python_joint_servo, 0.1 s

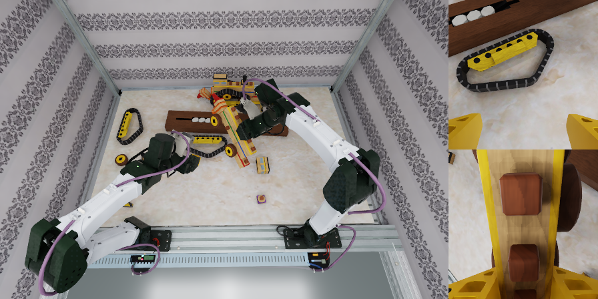R joints 25 99 92 -58 -25 -1, 332 -63 195, 15 54 -83, 58 -72 -37, 31. L joints -26 62 39 -18 4 0, 280 140 142, 61 -41 -67, -53 -85 4, 64. Camera -102 2 848, 49 1 -87, -1 -100 -1
right.servo_j([0.445, 1.729, 1.600, -1.012, -0.440, -0.026])
right.gripper.move(0.031)
left.servo_j([-0.448, 1.088, 0.676, -0.313, 0.072, 0.008])
left.gripper.move(0.064)

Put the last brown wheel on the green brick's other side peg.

right.servo_j([0.446, 1.729, 1.605, -1.020, -0.449, -0.025])
right.gripper.move(0.000)
left.servo_j([-0.356, 1.125, 0.782, -0.455, 0.052, 0.002])
